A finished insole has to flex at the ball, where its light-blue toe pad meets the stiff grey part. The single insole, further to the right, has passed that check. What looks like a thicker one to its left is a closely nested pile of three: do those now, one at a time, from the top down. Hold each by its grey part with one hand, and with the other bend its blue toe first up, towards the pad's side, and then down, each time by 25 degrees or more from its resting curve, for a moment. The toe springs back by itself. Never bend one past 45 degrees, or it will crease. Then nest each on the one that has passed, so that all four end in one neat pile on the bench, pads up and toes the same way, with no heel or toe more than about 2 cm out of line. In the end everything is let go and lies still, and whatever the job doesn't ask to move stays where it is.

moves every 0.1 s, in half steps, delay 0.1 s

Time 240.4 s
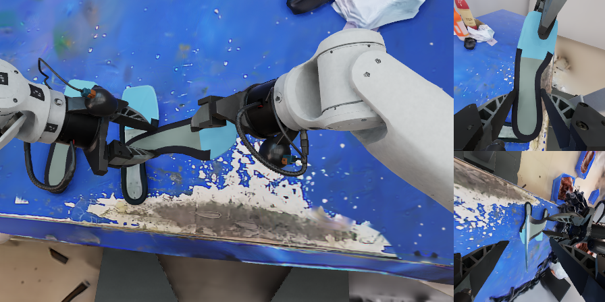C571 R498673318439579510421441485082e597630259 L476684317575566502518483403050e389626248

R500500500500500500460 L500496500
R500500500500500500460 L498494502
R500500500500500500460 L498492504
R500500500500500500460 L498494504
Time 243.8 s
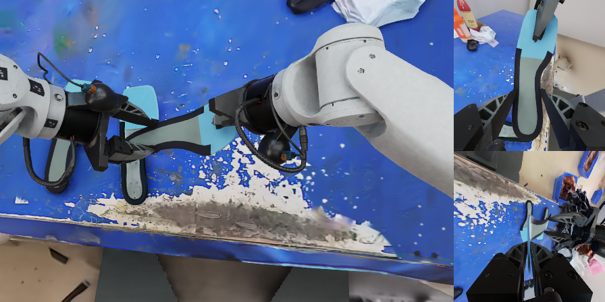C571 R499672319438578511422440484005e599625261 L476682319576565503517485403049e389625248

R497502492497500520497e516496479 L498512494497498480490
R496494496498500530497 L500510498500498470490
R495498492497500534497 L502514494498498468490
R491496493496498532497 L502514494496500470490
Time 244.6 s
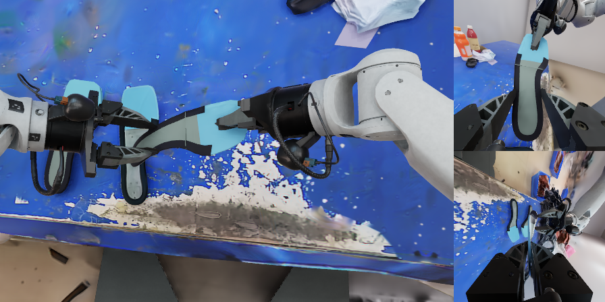C571 R500672319419558510441421486005e604627252 L476683318592540503512481403049e392631245

R487490493 L500508496
R487490493 L500508496
R487490493 L500508494
R487490493 L500508494
R487492493500498494496 L500506496497500510490
R487496493501498482496 L500506496498500522490
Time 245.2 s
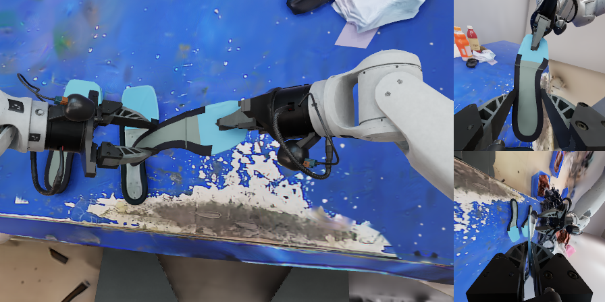C571 R500672319420559510440421487005e604626253 L476683318591541503512481403049e392631245

R488494495502496474496 L498502496500500528490
R488496495502496472496 L496500496500500530490
R490498495502498474540 L496500496500500530490
R492500495502498476540 L496500496500502528490
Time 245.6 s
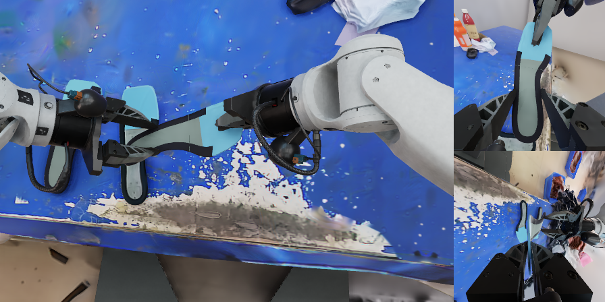C571 R499673319433573510426434486009e602624259 L477683318582557503516483403049e390627246

R496502496501498486540e492482525 L494502498499500516490
R494498498502498496536e499486512 L492504501
R500502500500500498523 L490510499
R500502500500500500510 L492512499
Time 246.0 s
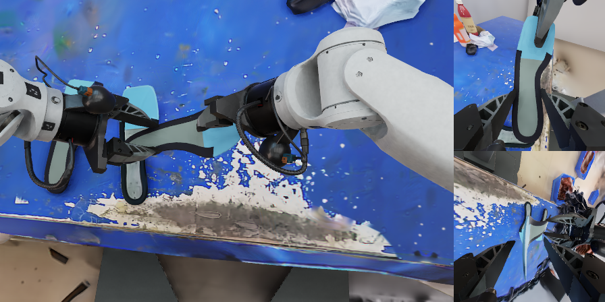C571 R498672318439579510421441484064e601621263 L477681318577563503516485402049e389625247

L492512499
L492510499
L494508498
L496506500
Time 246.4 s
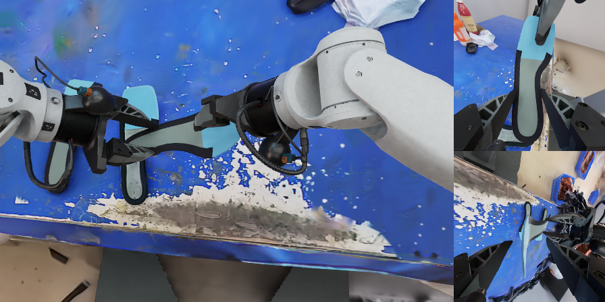C571 R498672318439579510421441484070e601621263 L477682318577564503517485403049e389625247

L498504500
hold
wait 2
L502500502e500500500
L505500508502496498490e502502498
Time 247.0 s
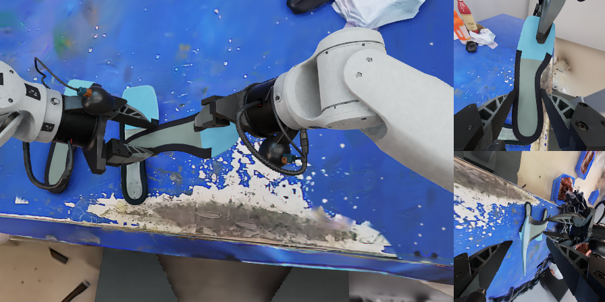C571 R498673318439579510421441484070e601621263 L476683318576564503517484403049e389625247

L511500517504490496490e502506496
L516498523504484494490e504508494
L520498527503480492490e504510494
L520500533503476490490e505512492
